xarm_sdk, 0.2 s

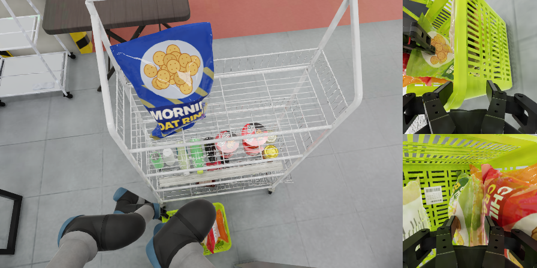R 263 12 183, -1 -51 -86, -2 -86 51, 42. L 364 171 157, -44 -69 -57, 0 64 -77, 50. Camera 152 1 1651, 42 -7 -91, -15 -99 1
right.set_servo_cartesian([263.0, 11.7, 182.8, 149.3, -0.1, -1.5])
right.set_gripper_position(423)
left.set_servo_cartesian([363.8, 171.1, 157.4, -126.7, -16.3, 159.4])
left.set_gripper_position(502)

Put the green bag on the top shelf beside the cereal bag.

right.set_servo_cartesian([260.9, 9.9, 180.8, 149.3, -0.1, -1.6])
right.set_gripper_position(426)
left.set_servo_cartesian([363.8, 171.2, 157.6, -126.7, -16.3, 159.4])
left.set_gripper_position(500)
